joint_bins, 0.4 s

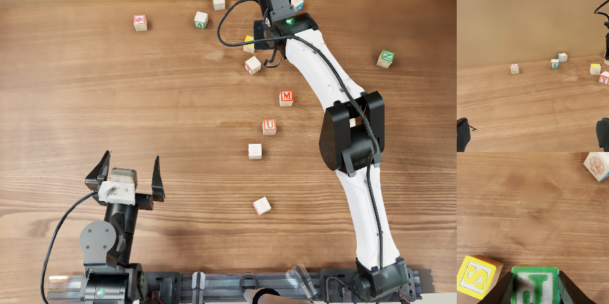R joints 19 150 135 -42 11 14, 609 -72 61, 57 0 -82, 2 -100 2, 30. L joints -1 1 1 -5 5 4, 243 232 181, 99 -11 -8, -12 -99 -7, 94. Camera 21 46 902, 31 0 -95, -2 -100 0

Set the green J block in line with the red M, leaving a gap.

140 84 59 151 134 139 53 128 128 128 128 128 128 255
